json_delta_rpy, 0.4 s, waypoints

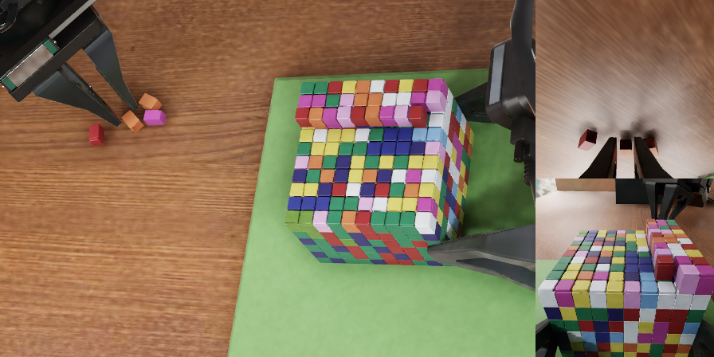R 326 10 28, -2 99 -14, 100 2 0, 81. L 383 246 16, -21 -22 -95, 73 -69 0, 12. Camera 25 -203 698, 37 41 -83, 18 -91 -37

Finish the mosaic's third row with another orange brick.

{"right": {"position": {"x": 0.4, "y": 0.0, "z": 0.6}, "rotation": {"roll": 0.2, "pitch": 0.8, "yaw": 0.3}, "grip": 0.83}, "left": {"position": {"x": -0.1, "y": 1.0, "z": -2.1}, "rotation": {"roll": 0.1, "pitch": -0.3, "yaw": 0.0}}}
